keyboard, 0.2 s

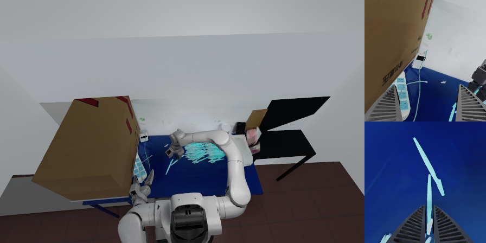R -51 1263 601, 0 100 0, -65 0 76, 14. L -273 1103 408, -8 36 93, 94 -29 19, 119. Camera 1303, -1 79 62, 100 1 0

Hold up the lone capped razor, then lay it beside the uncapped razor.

R> f9 w1
